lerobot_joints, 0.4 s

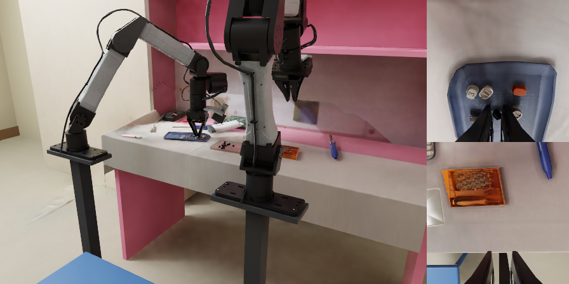R joints 6 69 71 -73 2 5, 247 -291 197, 32 -1 -95, 0 -100 1, 18. L joints -38 123 92 -59 0 32, 315 62 19, -1 1 -100, -94 -34 0, 11. Camera -660 -584 373, 81 49 -31, 51 -86 0
{"right_j1.pos": 6.0, "right_j2.pos": 69.3, "right_j3.pos": 70.8, "right_j4.pos": -72.6, "right_j5.pos": 2.3, "right_j6.pos": 5.4, "right_grip.pos": 18, "left_j1.pos": -38.4, "left_j2.pos": 122.9, "left_j3.pos": 91.6, "left_j4.pos": -59.4, "left_j5.pos": -0.1, "left_j6.pos": 32.1, "left_grip.pos": 11}

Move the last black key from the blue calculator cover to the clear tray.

{"right_j1.pos": 6.0, "right_j2.pos": 69.3, "right_j3.pos": 70.8, "right_j4.pos": -72.6, "right_j5.pos": 2.3, "right_j6.pos": 5.4, "right_grip.pos": 17, "left_j1.pos": -38.4, "left_j2.pos": 124.0, "left_j3.pos": 91.5, "left_j4.pos": -59.2, "left_j5.pos": -0.3, "left_j6.pos": 33.1, "left_grip.pos": 0}
